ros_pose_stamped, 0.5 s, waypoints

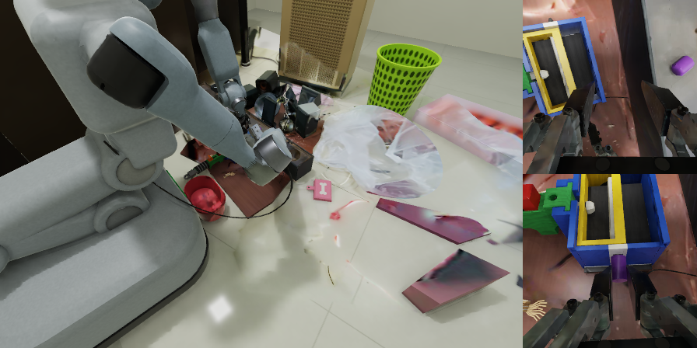R 408 101 40, -4 67 -75, 100 7 1, 15. L 449 151 132, 30 27 -91, 95 -16 27, 46. Camera -97 -660 893, 43 53 -74, 77 -63 0
right_pose: {position: {x: 0.4077, y: 0.1006, z: 0.0399}, orientation: {x: -0.635, y: -0.686, z: -0.247, w: 0.258}}
right_gripper: {position: 0.0148}
left_pose: {position: {x: 0.4492, y: 0.1509, z: 0.1317}, orientation: {x: -0.733, y: -0.648, z: -0.206, w: 0.001}}
left_gripper: {position: 0.0460}

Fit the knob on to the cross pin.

right_pose: {position: {x: 0.4076, y: 0.1006, z: 0.0398}, orientation: {x: -0.635, y: -0.685, z: -0.247, w: 0.258}}
right_gripper: {position: 0.0000}
left_pose: {position: {x: 0.4996, y: 0.1487, z: 0.1389}, orientation: {x: -0.881, y: -0.402, z: -0.246, w: 0.031}}
left_gripper: {position: 0.0455}
